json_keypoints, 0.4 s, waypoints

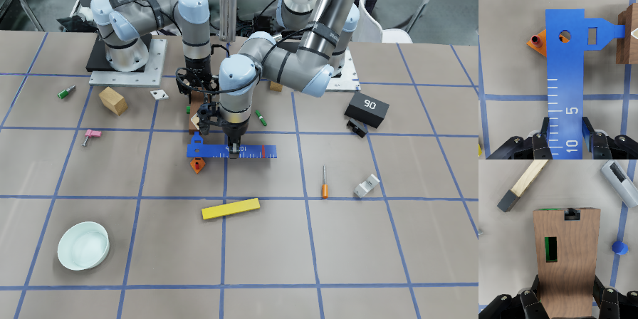R 226 -86 50, 18 0 -98, 0 100 0, 63. L 417 22 56, 0 0 -100, -100 0 0, 44. Camera 891 -2 803, -51 5 -86, 1 100 5
{"right": {"points": [204.7, -86.7, 168.0, 225.8, -128.0, 49.7, 225.8, -44.6, 50.0]}, "left": {"points": [416.7, 21.4, 175.6, 384.9, 21.8, 55.6, 448.6, 22.0, 55.6]}}

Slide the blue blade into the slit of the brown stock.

{"right": {"points": [204.8, -86.8, 168.0, 225.9, -108.1, 49.8, 225.9, -64.6, 50.0]}, "left": {"points": [396.3, 21.7, 175.7, 384.5, 22.1, 55.7, 408.1, 22.2, 55.7]}}
